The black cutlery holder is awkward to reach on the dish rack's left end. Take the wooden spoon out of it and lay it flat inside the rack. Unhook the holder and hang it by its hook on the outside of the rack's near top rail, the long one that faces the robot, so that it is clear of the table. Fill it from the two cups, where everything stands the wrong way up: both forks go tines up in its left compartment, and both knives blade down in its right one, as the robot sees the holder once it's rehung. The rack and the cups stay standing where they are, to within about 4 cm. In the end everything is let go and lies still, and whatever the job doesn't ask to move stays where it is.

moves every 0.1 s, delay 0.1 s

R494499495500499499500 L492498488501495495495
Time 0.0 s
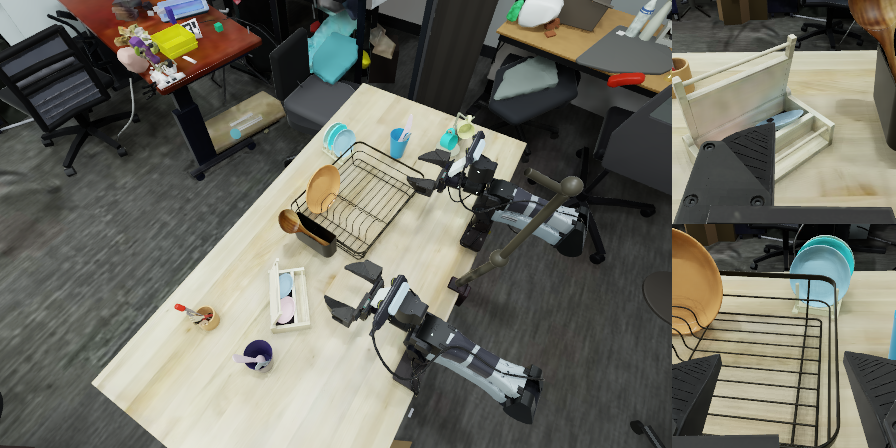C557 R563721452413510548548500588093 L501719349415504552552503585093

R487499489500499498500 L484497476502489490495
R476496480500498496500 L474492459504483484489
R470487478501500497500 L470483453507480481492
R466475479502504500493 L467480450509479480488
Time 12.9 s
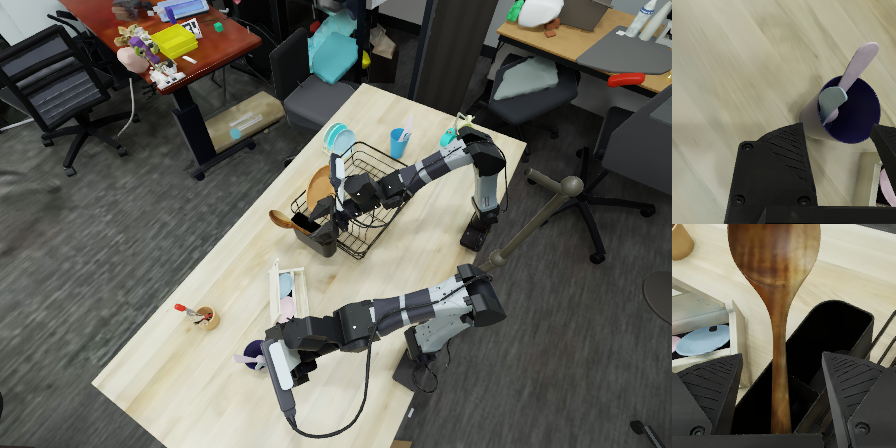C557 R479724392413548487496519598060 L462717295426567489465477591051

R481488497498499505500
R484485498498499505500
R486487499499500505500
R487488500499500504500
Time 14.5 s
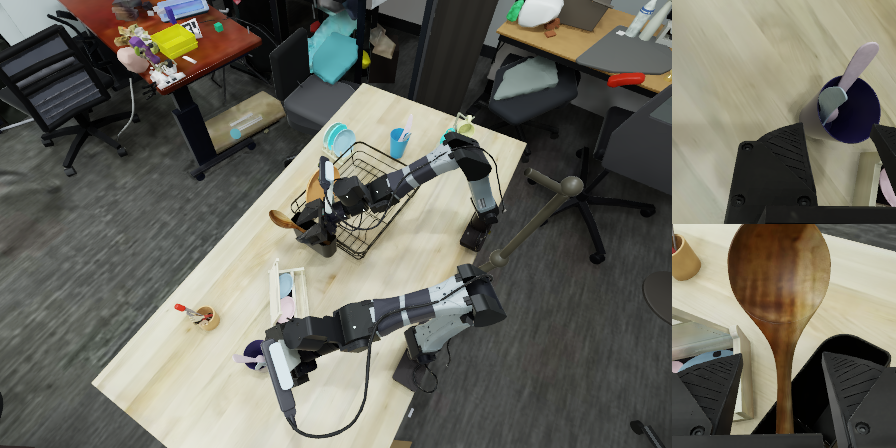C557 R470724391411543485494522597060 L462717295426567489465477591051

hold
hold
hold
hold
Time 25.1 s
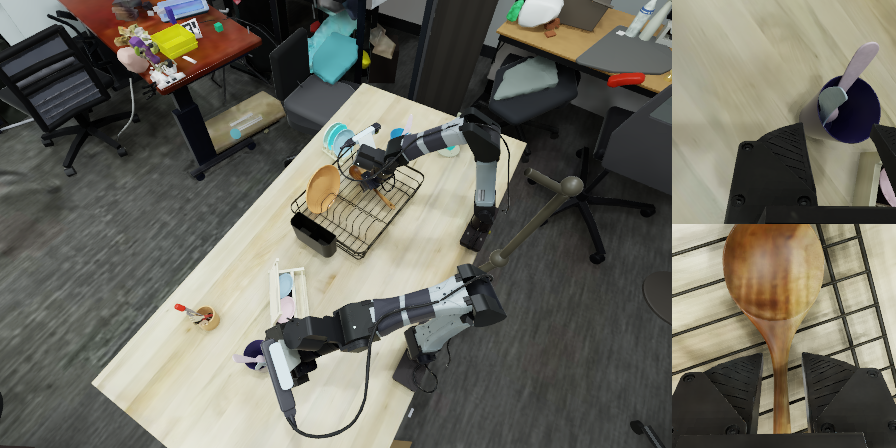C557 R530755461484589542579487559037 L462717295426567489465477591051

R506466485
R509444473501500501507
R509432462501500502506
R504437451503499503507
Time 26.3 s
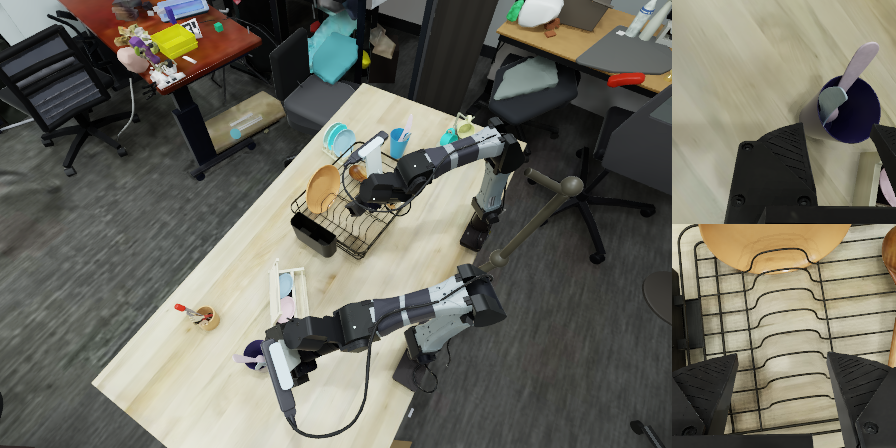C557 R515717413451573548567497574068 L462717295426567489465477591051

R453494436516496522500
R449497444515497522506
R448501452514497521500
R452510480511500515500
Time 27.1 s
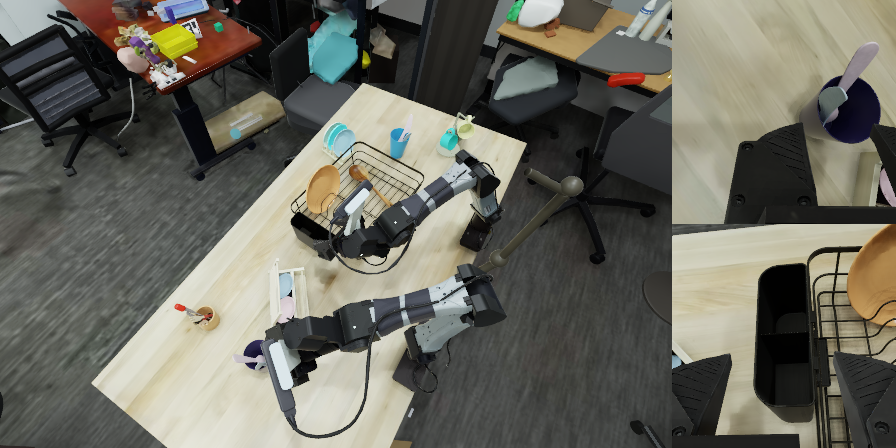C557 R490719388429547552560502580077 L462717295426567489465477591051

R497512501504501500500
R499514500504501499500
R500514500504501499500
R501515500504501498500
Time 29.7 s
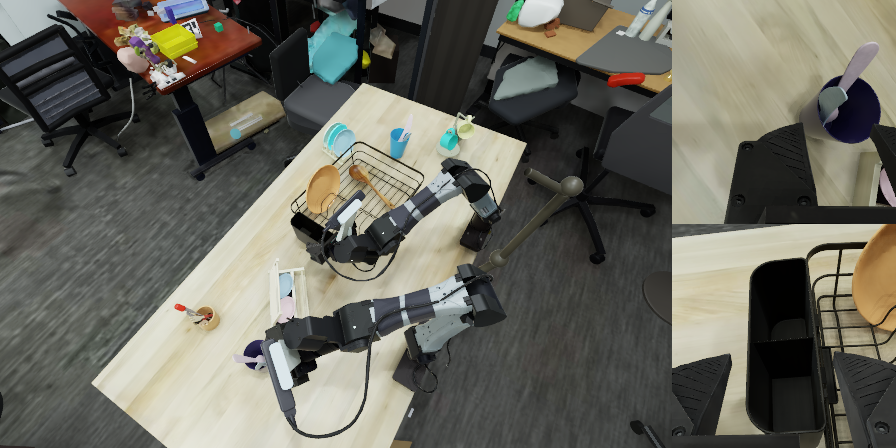C557 R485730392429543556562500579077 L462717295426567489465477591051

R496506501
R497505501
R499504500
R500502499
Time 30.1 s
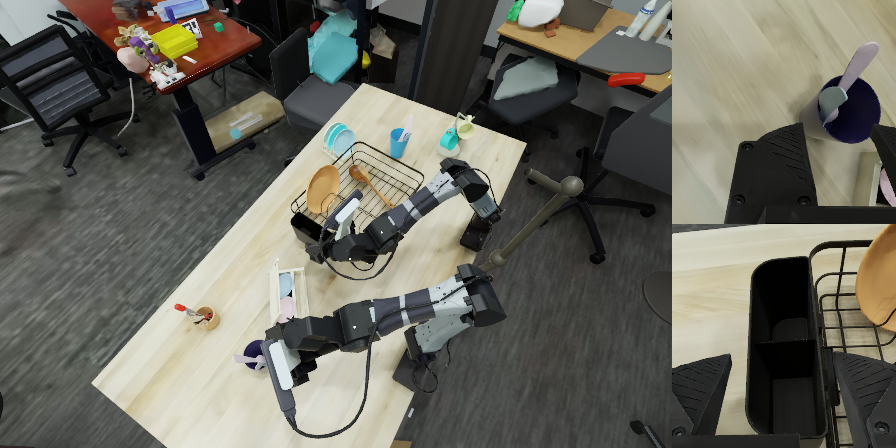C557 R485731392429544555561499579077 L462717295426567489465477591051

hold
hold
hold
R500499500500500500460
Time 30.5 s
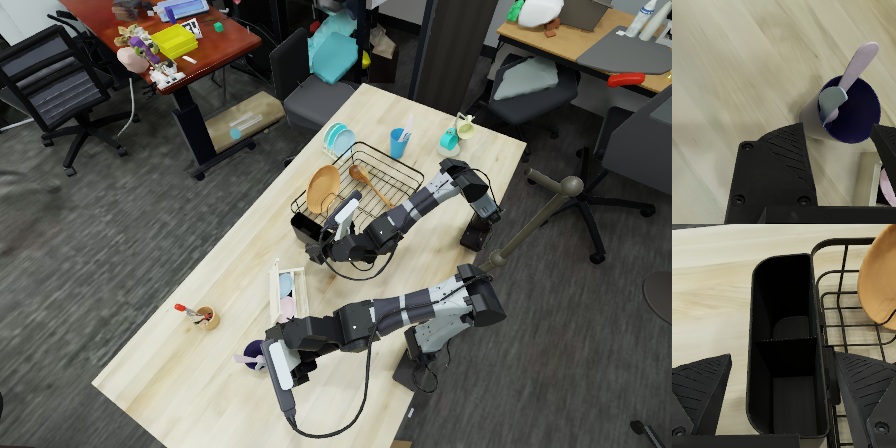C557 R484731392429544555561499580077 L462717295426567489465477591051

R500499500500500500460
R500499500500500500477
R500499499500500500482
R500499499500500500482
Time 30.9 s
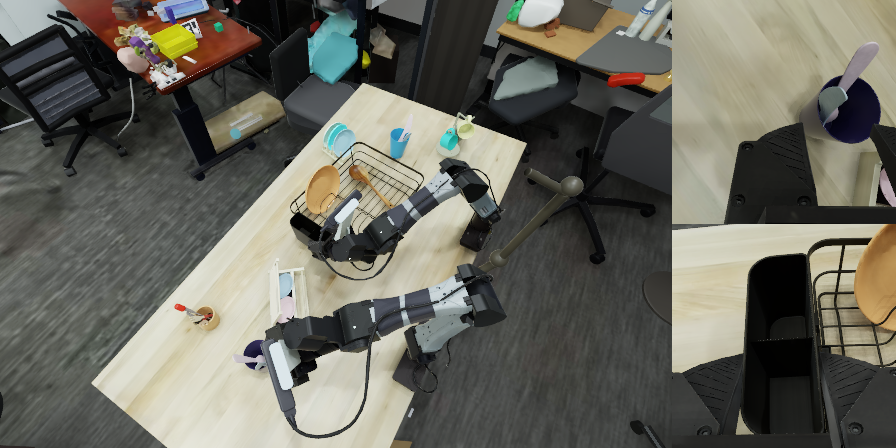C557 R484731392429544555561499579054 L462717295426567489465477591051

R500499500500500500482
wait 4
R501497501496500503490
R502494502493500505490
R502491501493500505490
R502488500493499504490
R502484500495500503490
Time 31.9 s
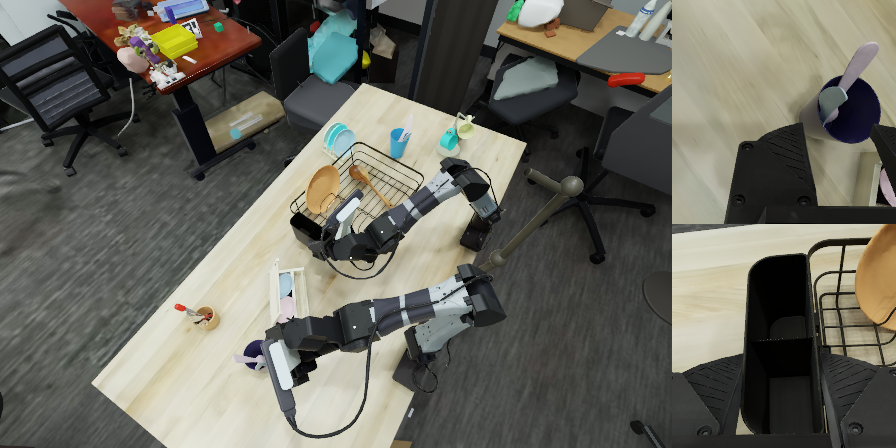C557 R485731392428544554561501580054 L462717295426567489465477591051

R502481500495500503490
R502481500495500503490
R502481500495500503490
R501481500496500503490
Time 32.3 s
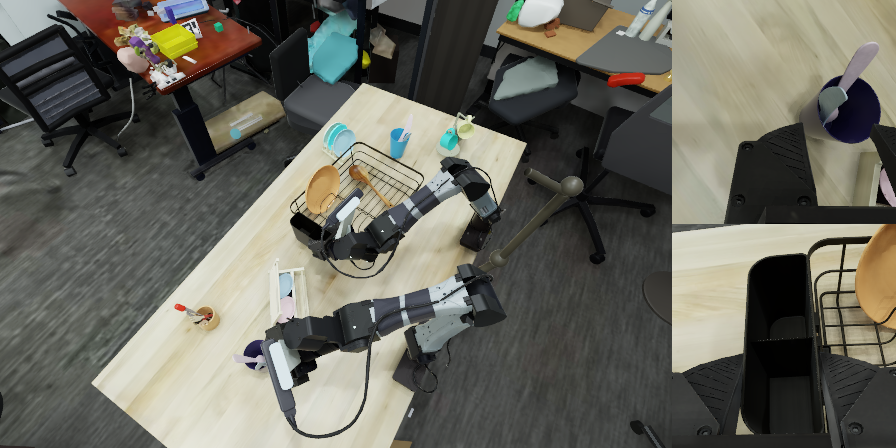C557 R485731392428545553560502580054 L462717295426567489465477591051

R501481500496500503490
R501482500496500503490
R501481500496500503490
R501482500497500503490
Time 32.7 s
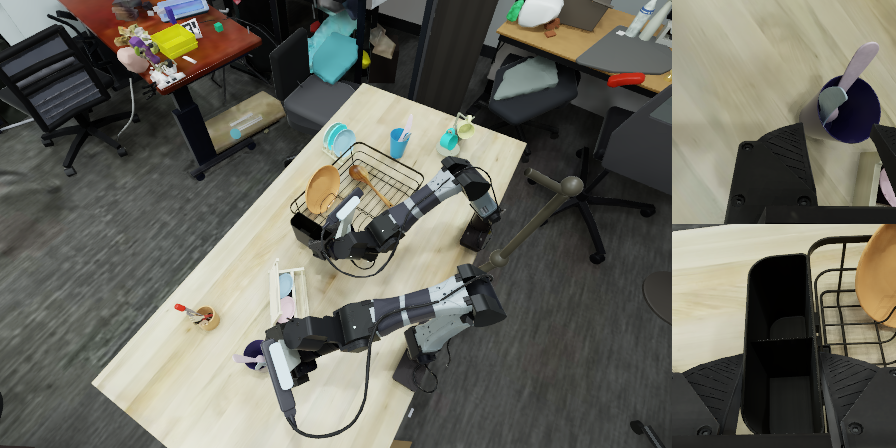C557 R485731392428546553560503580054 L462717295426567489465477591051

R500483501498501504490
R499485501499501504490
R498489501500501503490
R498495501
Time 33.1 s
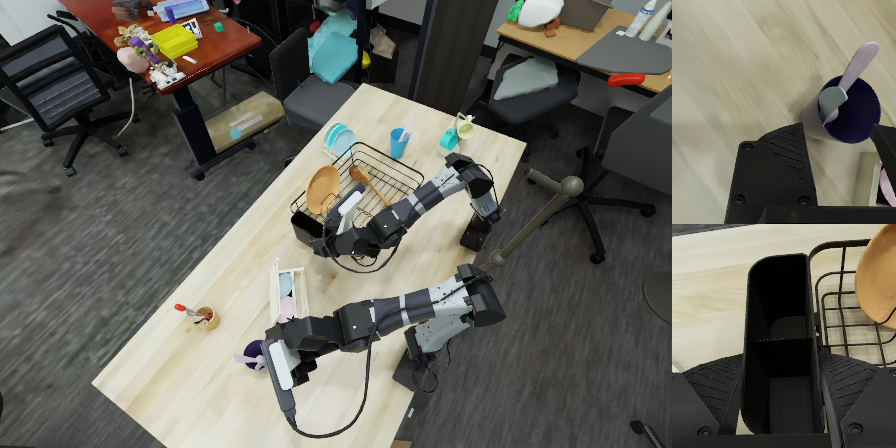C557 R485728392427546551560506580054 L462717295426567489465477591051

R498499501
R499501502
hold
hold
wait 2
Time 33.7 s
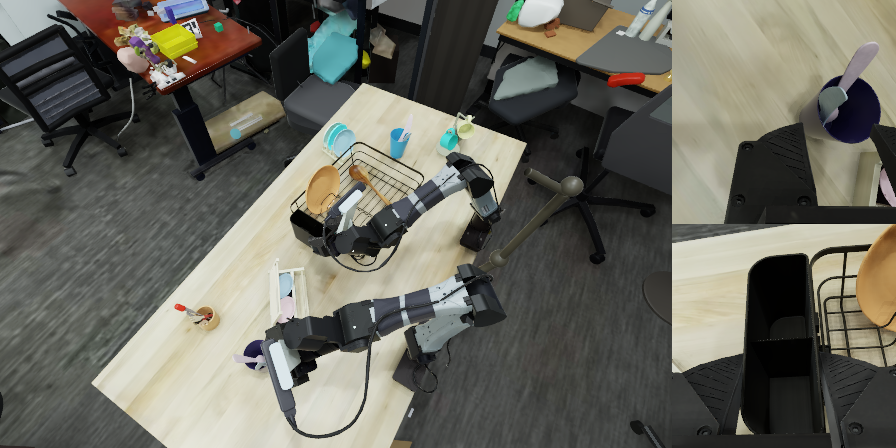C557 R485726392427546551560507580054 L462717295426567489465477591051

hold
R500502500
R500503500
R500503500
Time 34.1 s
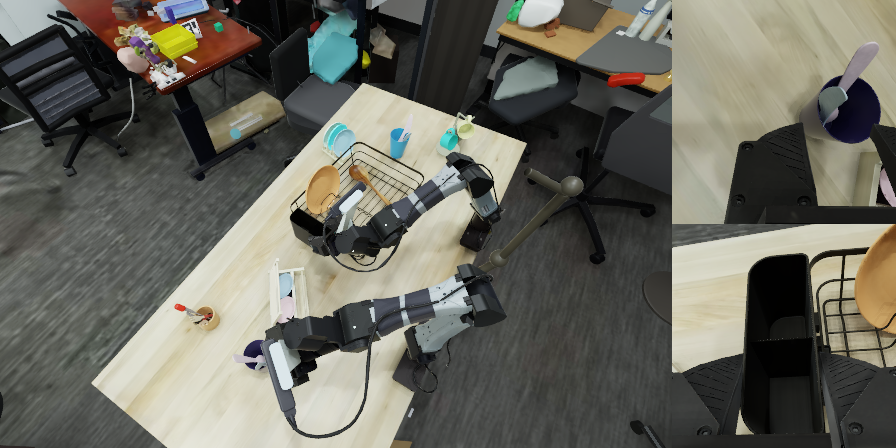C557 R485726392427545552560507579054 L462717295426567489465477591051

R500503500
R500503500
R496503493
R492502486
R488501477
R488506472501500497490
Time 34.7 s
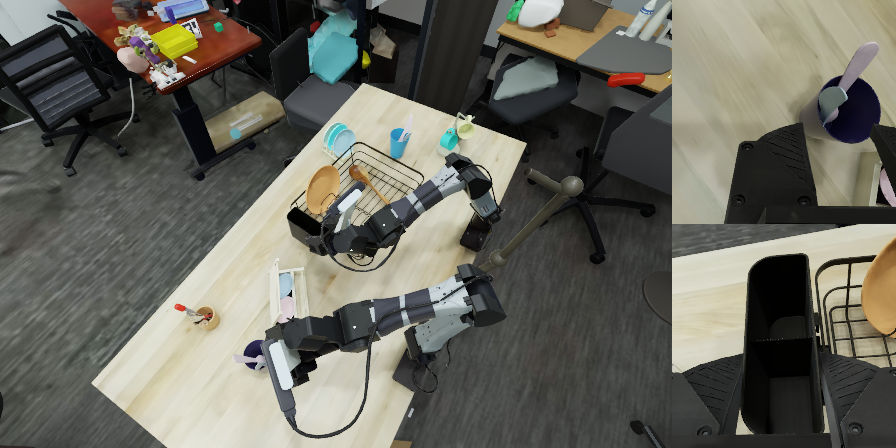C557 R482723391426543552561509579054 L462717295426567489465477591051

R510491464502499495490
R531475460502499494490
R547464464503496494490
R553459472502493496490
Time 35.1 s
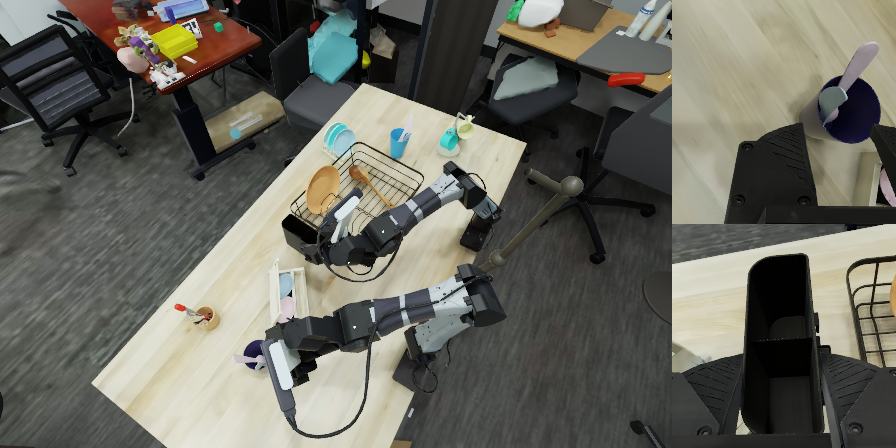C557 R482717379425543550559510580054 L462717295426567489465477591051

R553470489502486496490
R550478503502481497490
R546488505501472498490
R540493498499465499490
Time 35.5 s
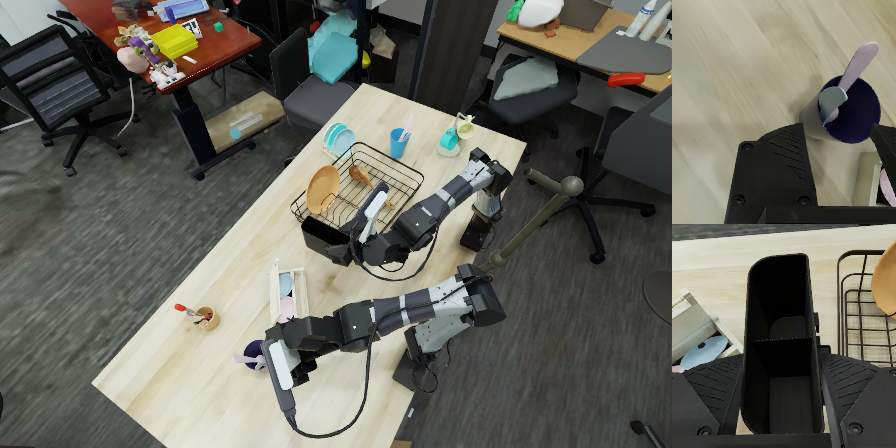C557 R499709376421545541549505587054 L462717295426567489465477591051

R538495492498459500490
R536492488497456501490
R537490485497453502490
R539491482497452503490
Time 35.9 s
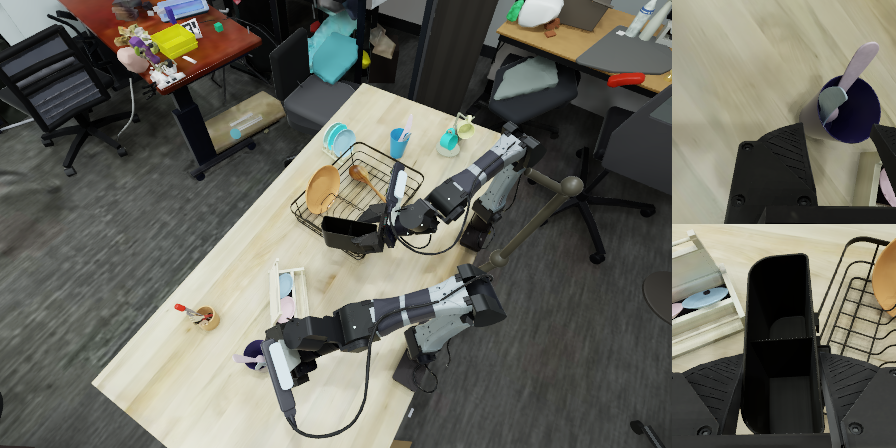C557 R514709382413548514519505598054 L462717295426567489465477591051

R542493480497450502490
R546496477498449501490
R550497476498447501490
R555500475499446500490
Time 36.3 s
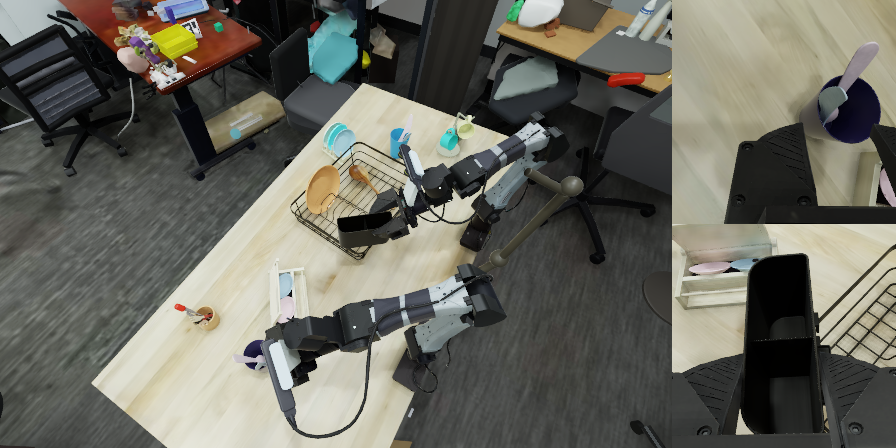C557 R525705385414546480482507598054 L462717295426567489465477591051

R560506475499446499490
R564510474499445498490
R562517476498450497490
R559519480497456496490
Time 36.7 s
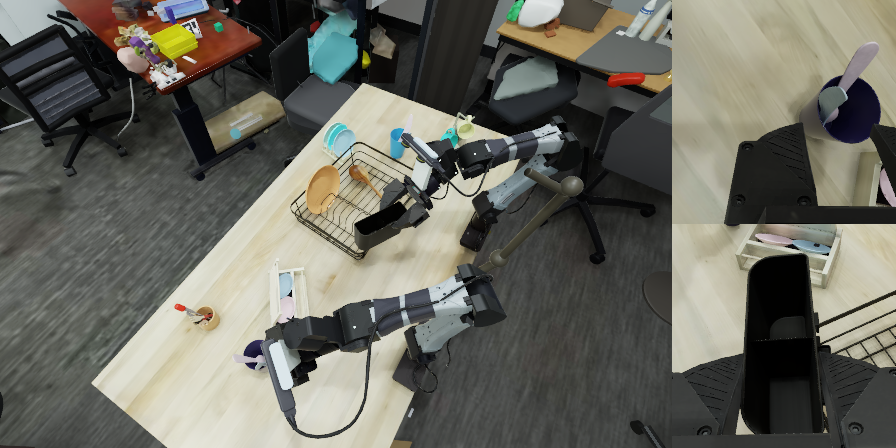C557 R536704387426546450447506584054 L462717295426567489465477591051

R551521485496466497490
R544523490495474498490
R537527495494480498490
R533528498493484498490
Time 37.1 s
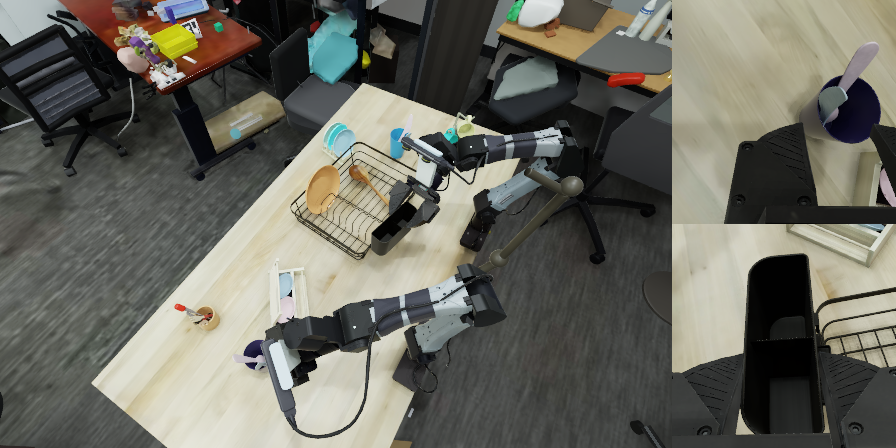C557 R546711390440549437429505571054 L462717295426567489465477591051

R530525500493487499490
R528523500492488500490
R522522500492488500490
R516521500492488500490
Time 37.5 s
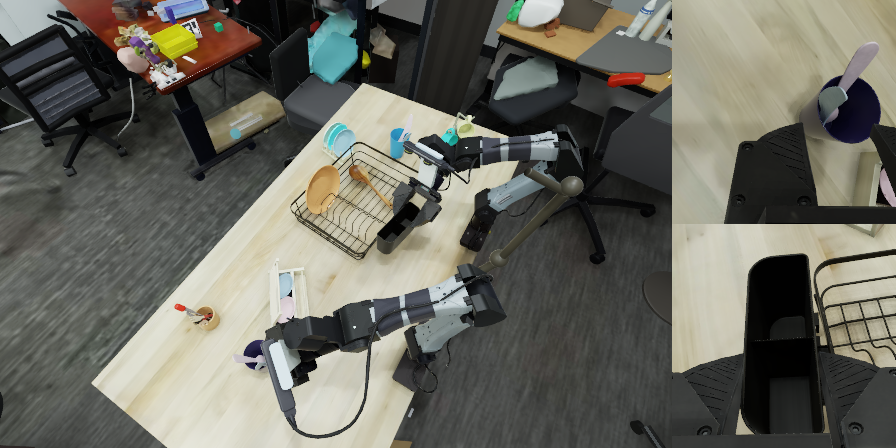C557 R550720396442551436428505569054 L462717295426567489465477591051

R509517496491489500490
R507513494490489500490
R509505488490490501490
R510498485490491501490
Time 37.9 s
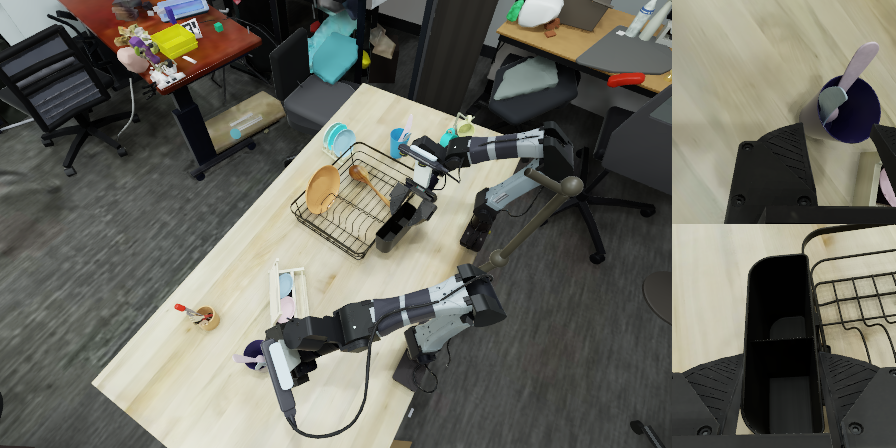C557 R549727401445552435426505567054 L462717295426567489465477591051

R511496484491493500490
R511496484490493500490
R511495484490493499490
R511496484490493499490
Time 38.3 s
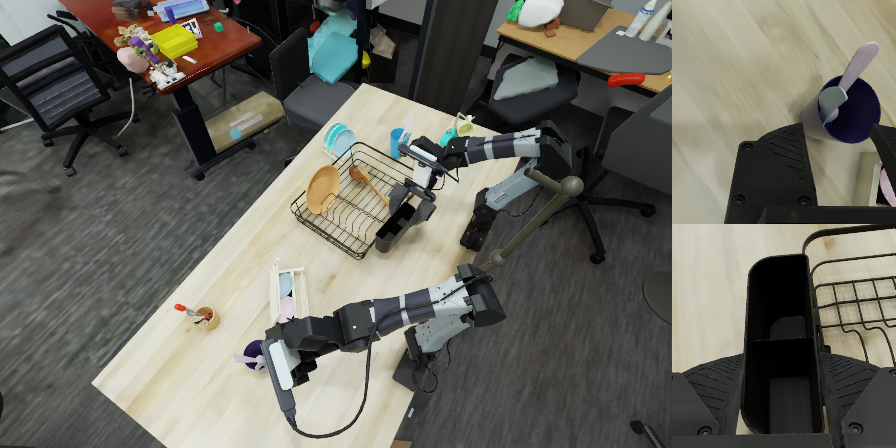C557 R549727401445551434424504565054 L462717295426567489465477591051

R511495485490494499490
R510495486491495499490
R509495489492496499490
R506495492494497500490
